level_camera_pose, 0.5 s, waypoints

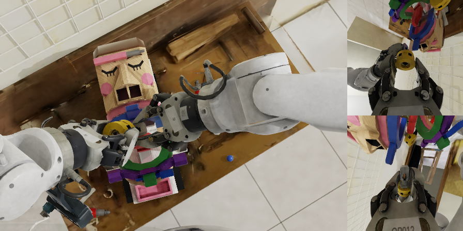R -57 765 180, -75 65 -5, 28 25 -93, 22. L -87 721 160, 49 80 35, -81 25 54, 50. Camera 1114, 0 97 26, 100 0 0
R486691295425565495528525407022 L478680290549580535419525554050

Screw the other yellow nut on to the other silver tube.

R486691295425566495528525407036 L478681290548580535419525553040
